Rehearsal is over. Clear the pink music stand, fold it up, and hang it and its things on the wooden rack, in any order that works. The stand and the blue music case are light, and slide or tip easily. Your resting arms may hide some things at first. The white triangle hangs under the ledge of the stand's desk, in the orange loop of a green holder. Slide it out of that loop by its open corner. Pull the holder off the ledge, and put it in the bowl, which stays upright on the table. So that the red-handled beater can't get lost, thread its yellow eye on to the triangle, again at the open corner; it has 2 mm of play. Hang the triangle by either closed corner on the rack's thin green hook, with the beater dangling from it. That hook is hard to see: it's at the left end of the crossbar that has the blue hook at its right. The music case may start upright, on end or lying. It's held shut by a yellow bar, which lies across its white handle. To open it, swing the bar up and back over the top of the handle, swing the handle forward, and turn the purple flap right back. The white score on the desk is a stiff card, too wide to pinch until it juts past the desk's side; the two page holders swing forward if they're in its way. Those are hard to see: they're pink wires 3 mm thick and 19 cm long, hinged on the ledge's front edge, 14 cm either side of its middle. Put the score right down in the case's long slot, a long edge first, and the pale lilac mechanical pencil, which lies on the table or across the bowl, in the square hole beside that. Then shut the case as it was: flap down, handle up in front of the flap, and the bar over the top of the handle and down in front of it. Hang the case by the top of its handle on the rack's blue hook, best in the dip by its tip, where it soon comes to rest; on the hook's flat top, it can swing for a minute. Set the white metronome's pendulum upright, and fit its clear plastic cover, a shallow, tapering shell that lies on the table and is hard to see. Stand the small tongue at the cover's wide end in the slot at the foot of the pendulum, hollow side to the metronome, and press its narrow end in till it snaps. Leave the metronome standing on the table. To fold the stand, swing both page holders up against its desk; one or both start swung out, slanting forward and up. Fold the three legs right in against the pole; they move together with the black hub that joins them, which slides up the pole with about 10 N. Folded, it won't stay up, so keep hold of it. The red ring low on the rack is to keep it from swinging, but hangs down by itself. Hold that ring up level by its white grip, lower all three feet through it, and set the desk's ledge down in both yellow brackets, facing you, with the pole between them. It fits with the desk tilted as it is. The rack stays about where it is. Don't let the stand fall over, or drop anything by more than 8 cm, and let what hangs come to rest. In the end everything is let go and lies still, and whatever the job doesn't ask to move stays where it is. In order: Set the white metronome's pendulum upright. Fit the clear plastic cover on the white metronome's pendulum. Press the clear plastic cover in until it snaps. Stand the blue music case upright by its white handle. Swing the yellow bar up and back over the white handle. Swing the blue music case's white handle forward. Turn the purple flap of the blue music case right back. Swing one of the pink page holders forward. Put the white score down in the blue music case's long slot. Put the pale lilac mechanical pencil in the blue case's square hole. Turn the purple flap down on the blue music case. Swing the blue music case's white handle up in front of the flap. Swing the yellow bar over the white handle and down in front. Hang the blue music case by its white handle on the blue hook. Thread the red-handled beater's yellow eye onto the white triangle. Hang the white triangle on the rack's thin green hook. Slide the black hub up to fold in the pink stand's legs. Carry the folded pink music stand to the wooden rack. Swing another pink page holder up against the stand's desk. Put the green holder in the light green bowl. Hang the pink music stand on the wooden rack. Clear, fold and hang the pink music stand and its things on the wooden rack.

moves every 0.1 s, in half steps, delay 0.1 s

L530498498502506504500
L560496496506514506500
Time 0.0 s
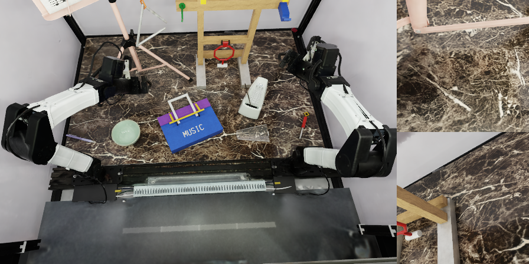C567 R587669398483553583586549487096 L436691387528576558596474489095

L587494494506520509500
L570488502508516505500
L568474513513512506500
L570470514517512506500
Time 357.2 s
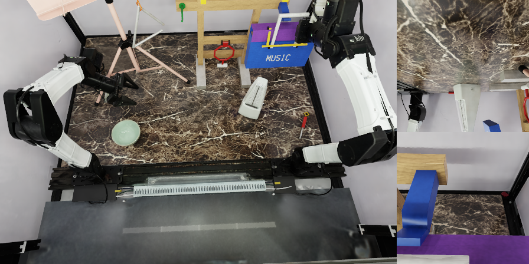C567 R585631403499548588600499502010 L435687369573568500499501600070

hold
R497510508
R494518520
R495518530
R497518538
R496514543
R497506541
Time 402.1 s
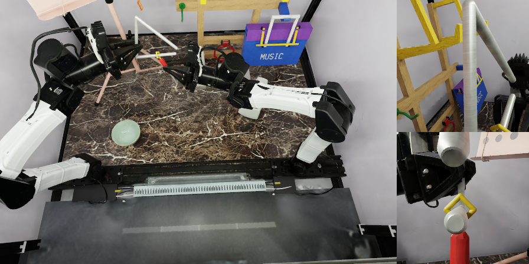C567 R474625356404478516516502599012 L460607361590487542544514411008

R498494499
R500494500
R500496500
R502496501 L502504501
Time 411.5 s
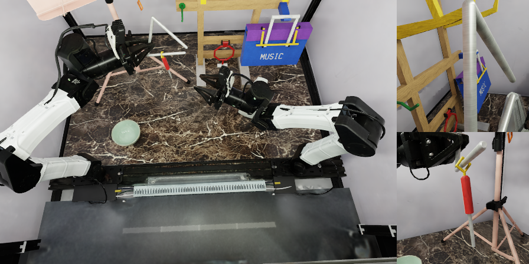C567 R499644356411483542542503591044 L466616371590492543543513411008

R563516505507540507500 L523534553506492499493
R568514506507542507500 L522536555504492498493
R569512504507538507500 L519530548505492496493
R548500503507528507500 L522538555505492496493
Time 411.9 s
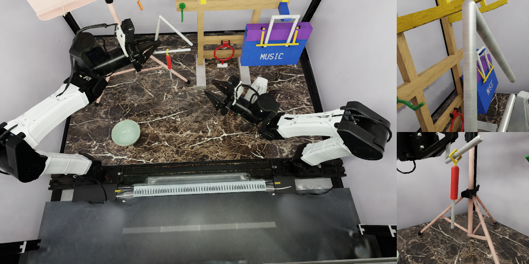C567 R508652356419484557557501582044 L470621378589492545545514412008

R526482505507518507500 L526544560505490496493
R509474501506510509500 L529550566507488497493
R502476497506506509500 L529556569504488498493
R499478494505502508500 L519534548507490497493
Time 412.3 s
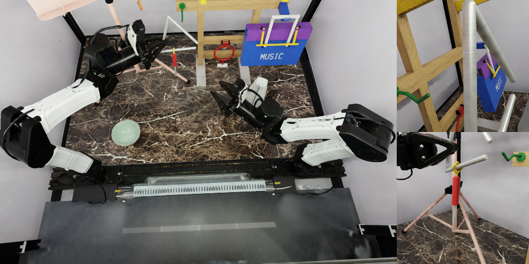C567 R513653357425483564565500576044 L474629386588493548548513413008

R499480494506502506500 L515522543508490495493
R498484496504500505500 L512510536510490495493
R498488496 L516512539512490493493
R498492499 L513510532509492497493
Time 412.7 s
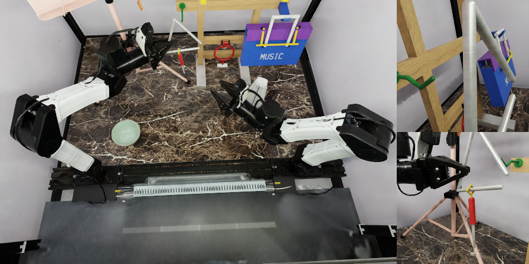C567 R513651357426480564566500575044 L477636392586494551551513415008

R497496501 L509506530509492497493
L506496523511492498493
L508490522512494496493
L508494522509494497493
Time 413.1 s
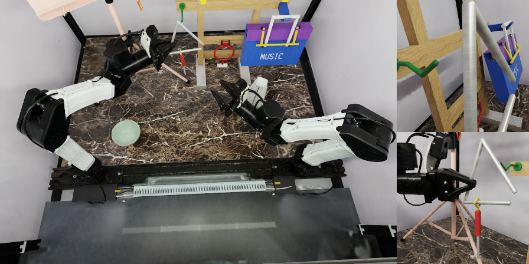C567 R513650356426479564566501575044 L478641396585494553553514417008

L508496522508494498493
L508494522508494498493
L509492520508494498493
L509492520509496497493
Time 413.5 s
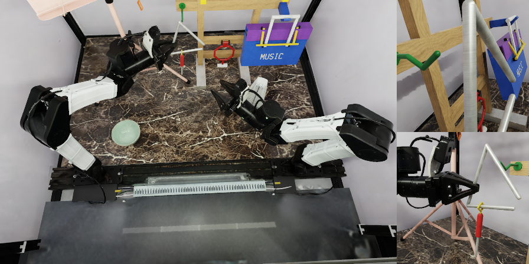C567 R513651356426479564566501575044 L479643398584495555555514417008

L506490516509496497493
L504486512509498497493
L503482509509498497493
L502478508509498497493
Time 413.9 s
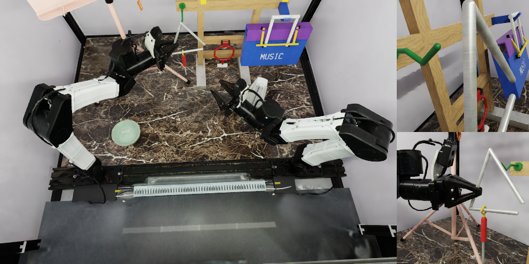C567 R513650357426479564566501575044 L479645399583496555555515418008

L502480508508498495493
L502480508508498495493
L502484508507498497493
L501490506
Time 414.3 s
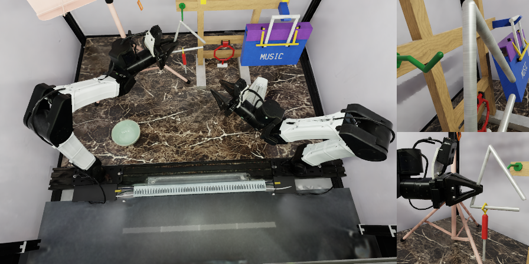C567 R513650357426479564566501575044 L480643399583493555556516418008

hold
hold
hold
hold
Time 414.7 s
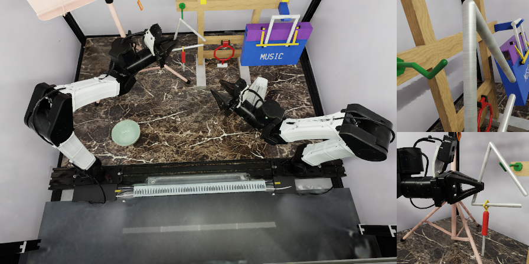C567 R513650357426479564566501575044 L480642400583492556556517419008

hold
hold
hold
hold
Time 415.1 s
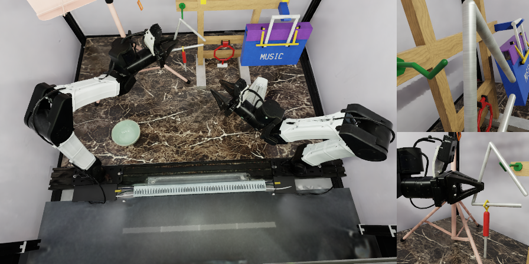C567 R513650357426479564566501575044 L480642400583492556556517419008

hold
hold
hold
hold
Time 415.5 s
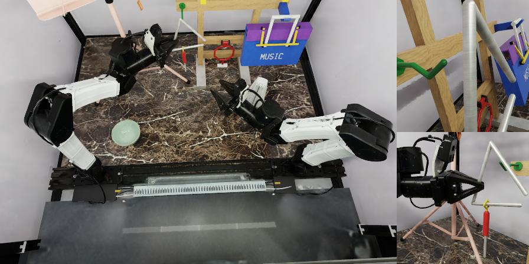C567 R513651357426479564566501575044 L480642400583492556556517419008

hold
hold
hold
hold
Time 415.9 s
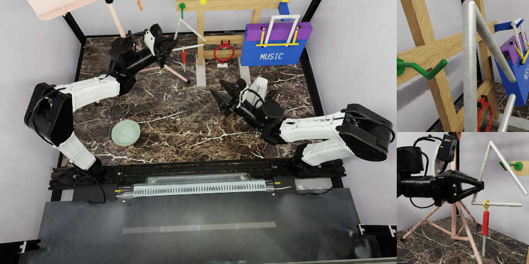C567 R513651357426479564566501575044 L480642400583492556556517419008

hold
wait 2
L499502516
L499502531
L500502545
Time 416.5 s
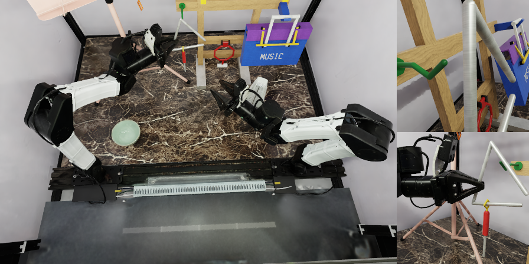C567 R513651357426479564566501575044 L480641401583492556556517419008

L499508549
L492508552496500502493
L489506555
L490510546
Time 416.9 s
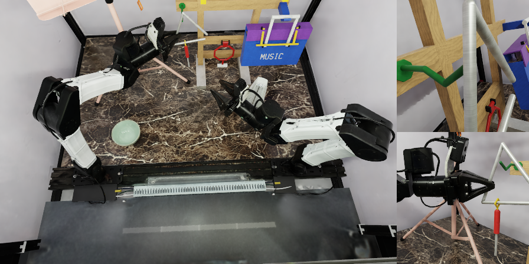C567 R513651357426479564566501575044 L481641408582492556557517419008

L492520542
L493534526493502503493
L492536516
L491530506
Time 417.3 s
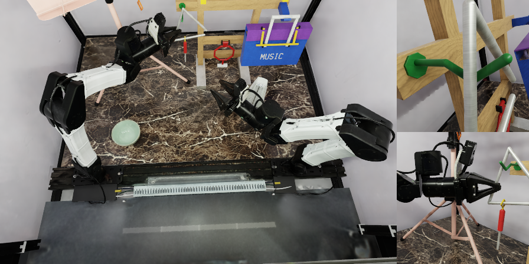C567 R513651357426479564566501575044 L481644414582493557557517420008

L492524502
L492526502
L493530500
L493536500
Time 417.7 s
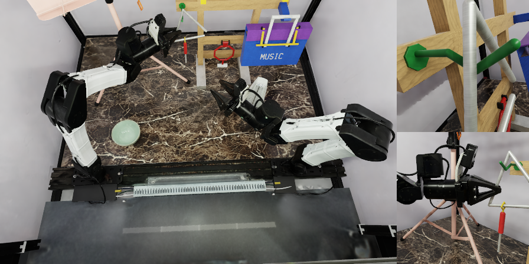C567 R513651357426479564566501575044 L481645414582493557557517420008

L493542500
L491542499
L491542499494502501493
L492540497493502503493
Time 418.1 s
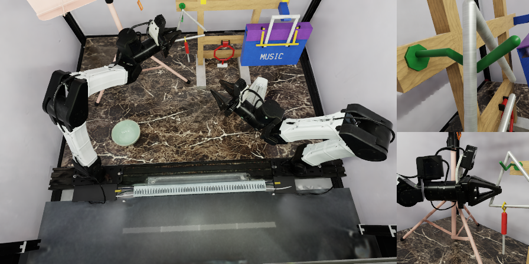C567 R513651357426479564566501575044 L481645415582491557557518420008

L492538497493502503493
L492538497492502505493
L492538497492502505493
L494532498493502503493
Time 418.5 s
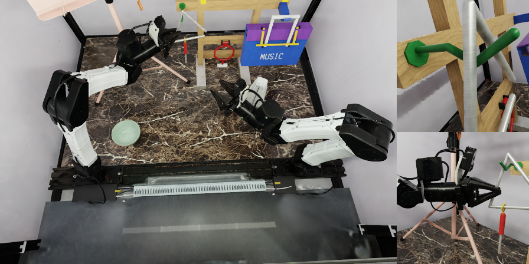C567 R513651357426479564566501575044 L481647415582491557557518420008

L498522499494502501493
L501514498
L504508498
L504508498
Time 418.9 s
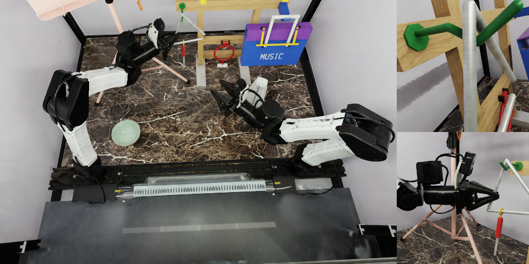C567 R513651357426479564566501575044 L480649415582492557557518420008

L504506498
L503506499
L503506499
L503506499
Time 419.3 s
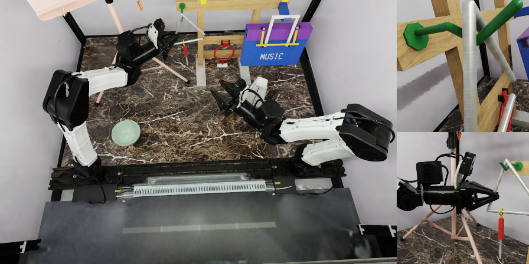C567 R513651357426479564566501575044 L480649415582492557557517420008

L503506499
L503506499
L501506498
L500506500
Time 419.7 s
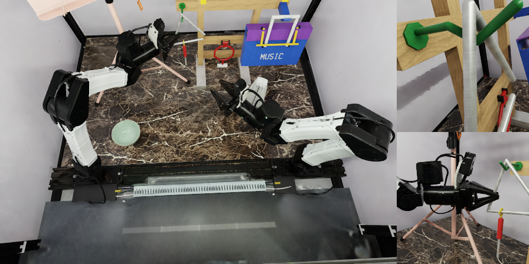C567 R513651357426479564566501575044 L480649415582492556557517419008

L500506500
L500506500
L500506500
L500504500
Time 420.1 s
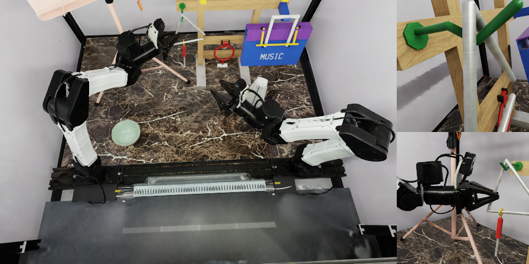C567 R513651357426479564566501575044 L480649415582492556557517419008

L500504500
L500504500
L500504500
hold
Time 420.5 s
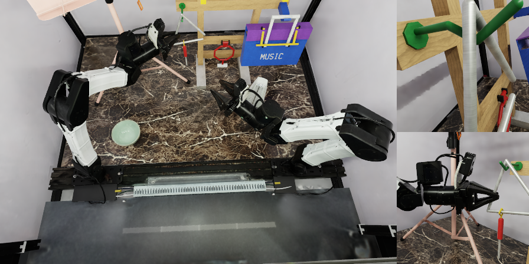C567 R513651357426479564566501575044 L480649415582492556557517419008

L500504500
hold
hold
hold
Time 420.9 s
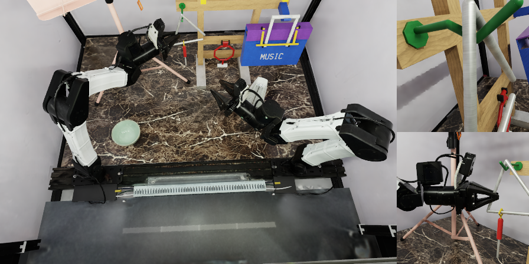C567 R513651357426479564566501575044 L480650415582493556557517419008

hold
hold
hold
hold
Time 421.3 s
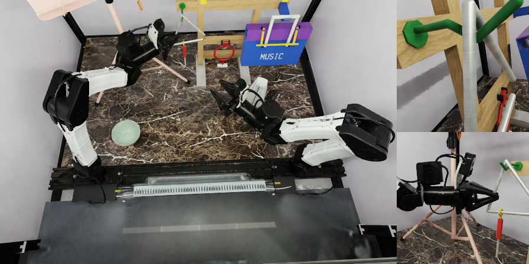C567 R513651357426479564566501575044 L480650415582493556557517419008

hold
hold
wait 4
L502500501499500502525
L500500500500500500525
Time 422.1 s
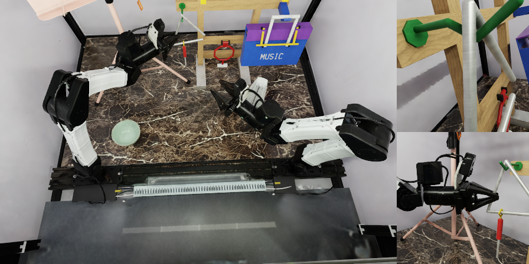C567 R513651357426479564566501575044 L480650415582493556557516419009

L500498500500500500522
L497476501509498497500
L498460499513498494500
L498458499513498494500
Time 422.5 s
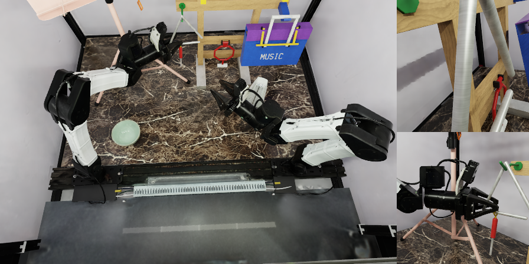C567 R513651357426479564566501575044 L480655415583499556556513418032

L497458498513498494500
L496462500513498494500
L496466500510498495500
L497472501508498495500
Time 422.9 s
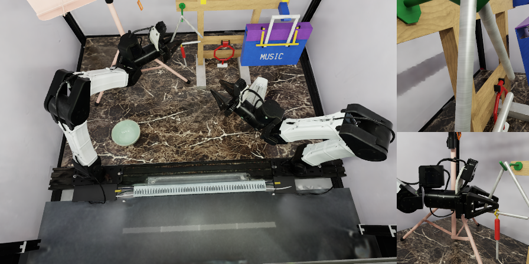C567 R513651357426479564566501575044 L480654415583496556556515418032

L497478501
L498482499
L498486499
L498486499
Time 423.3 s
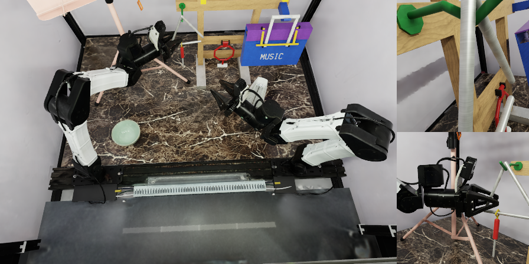C567 R513651357426479564566501575044 L480652415583494556556516419032

L498488499
L500492500
hold
hold
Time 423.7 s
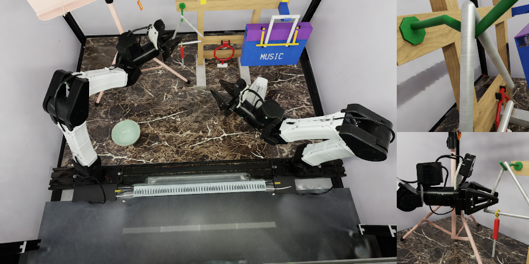C567 R513651357426479564566501575044 L480650414583493556556516419032

L501504503
L501506503
L499506502
L499506502
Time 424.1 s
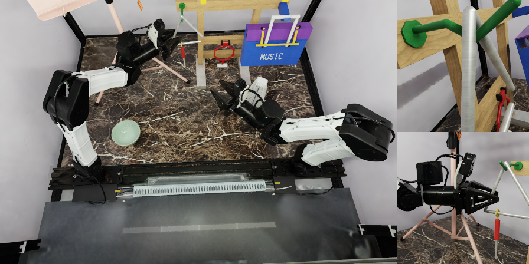C567 R513651357426479564566501575044 L480650414583493556556517419032

L499506502
L502506501
L503506499
L502506501
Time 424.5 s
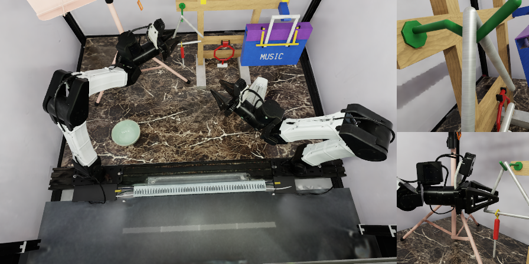C567 R513651357426479564566501575044 L480650414583493556556517419032

L499506502
L499506502
L500506500
L503506499
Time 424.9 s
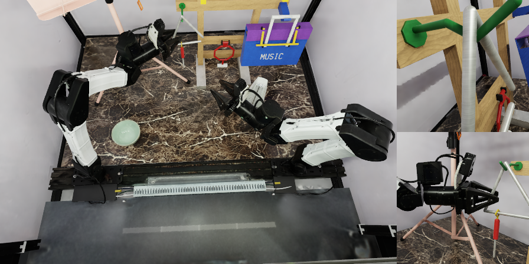C567 R513651357426479564566501575044 L480650414583493556556517419032

L502504501
L500504500
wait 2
L485504490
L470506480
L456508469
L444504461
L431490463504500500500
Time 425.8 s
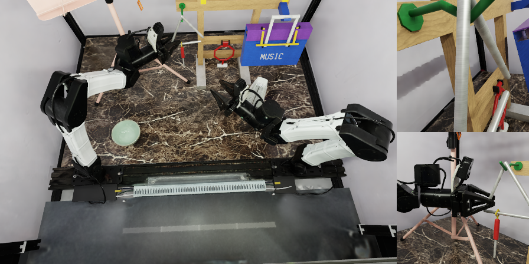C567 R513651357426479564566501575044 L477653412582496557556515419032

L426486459504502500500
L418486461500502504500
L411490464495502508500
L414496471491502511500
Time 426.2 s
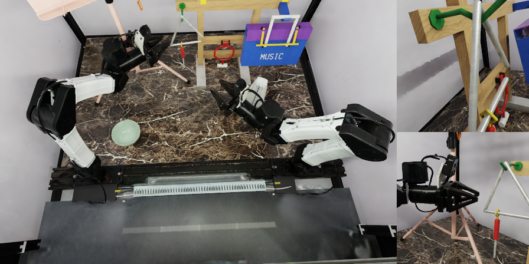C567 R513651357426479564566501575044 L466650408581496558558515420032

L413510472490502515505
L414526471489502517505
L419538471488502518500
L416538472490500520500
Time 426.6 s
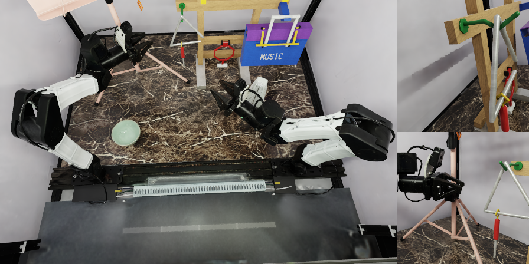C567 R513651357426479564566501575044 L451646406579500561560517422036

L417532470491500521500
L420532470493500519500
L419536471489498517505
L417542470486498515505
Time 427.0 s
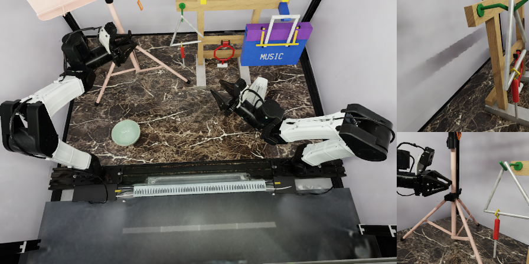C567 R513651357426479564566501575044 L438646404576507565562521425037

L422546473484498511500
L423552476475494505500
L431554477471494500500
L442556479469494497500
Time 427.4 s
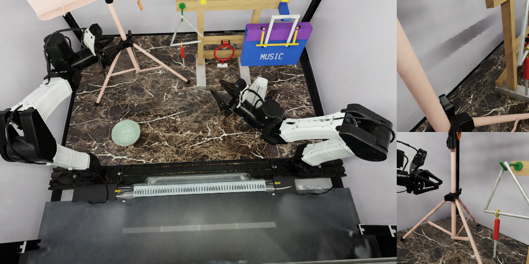C567 R513651357426479564566501575044 L424647403571514569566520428041

L456548479474498495500
L467542481475498494500
L474536481478498493500
L476532482480498494500
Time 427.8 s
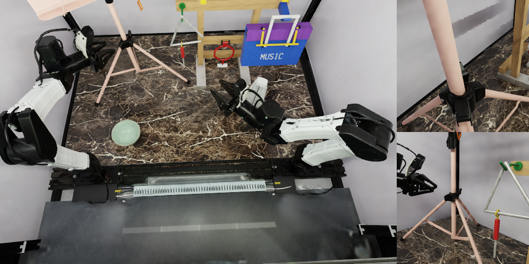C567 R513651357426479564566501575044 L416652402567520571571512430041

L478526483483500494500
L481524485485500493500
L483520486485500493500
L484518487487500494500
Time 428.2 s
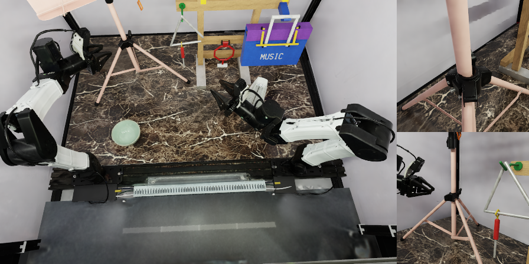C567 R513651357426479564566501575044 L412655402565524572573507432041

L484518487487500494500
L489512488490502493500
L493508488493502493500
L499506490494504494500
